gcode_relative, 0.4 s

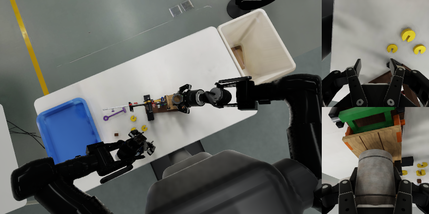R 338 -67 106, 27 53 -80, -91 42 -3, 53. L 202 137 92, 9 -26 -96, 88 47 -5, 64. Camera 235 51 926, 11 -4 -99, -33 -94 0

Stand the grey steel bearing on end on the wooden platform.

T1 G91 G1 X0.2 Y-0.2 Z-7.9 A0.3 B-0.1 C0.0 S12.5
T2 G91 G1 X0.0 Y0.0 Z0.0 A0.0 B0.0 C0.0 S64.5
